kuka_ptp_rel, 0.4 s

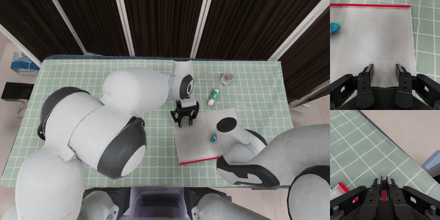R joints -31 4 15 -168 -58 140 124, 195 -381 28, -37 -44 -82, -77 64 0, 9. L joints -29 40 -7 -104 -24 117 103, 388 -133 24, -56 -14 -81, -23 97 -1, 41. Camera 155 -19 878, 33 -1 -94, 3 -100 2

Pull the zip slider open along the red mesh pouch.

R: PTP_REL {A1 -5.11, A2 3.00, A3 -7.03, A4 5.40, A5 -8.13, A6 0.76, A7 -5.01}
R: GRIP(0.0)
L: PTP_REL {A1 -0.04, A2 0.07, A3 -0.02, A4 0.05, A5 -0.01, A6 0.03, A7 -0.03}
L: GRIP(40.7)
